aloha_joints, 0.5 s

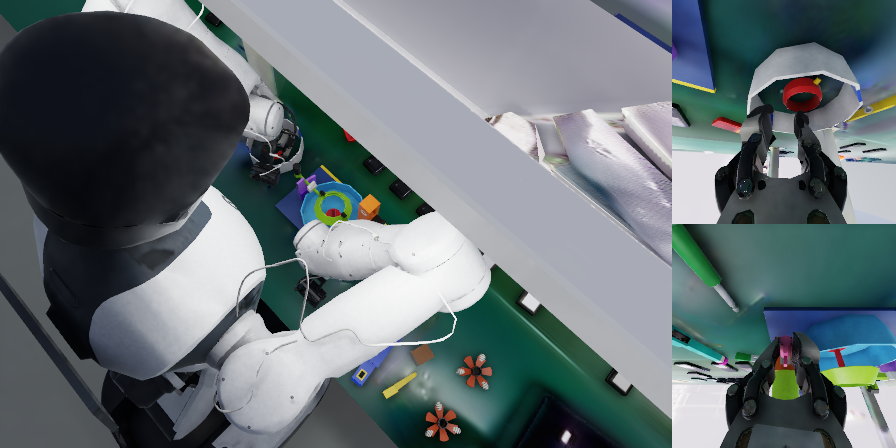R joints 27 -77 -57 -125 -80 -36 32, 285 -110 54, 26 1 -97, -1 100 0, 16. L joints -27 -62 59 -109 79 -35 -21, 385 233 62, 24 12 -96, -46 89 0, 27. Camera 54 -318 1131, 24 25 -94, 71 -70 0
[-0.464, -1.081, 1.038, -1.905, 1.374, -0.613, -0.374, 0.23, 0.470, -1.352, -0.995, -2.185, -1.398, -0.620, 0.566, 0.13]

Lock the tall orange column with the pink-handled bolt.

[-0.464, -1.081, 1.038, -1.905, 1.374, -0.613, -0.374, 0.22, 0.480, -1.351, -0.998, -2.155, -1.422, -0.623, 0.523, 0.00]
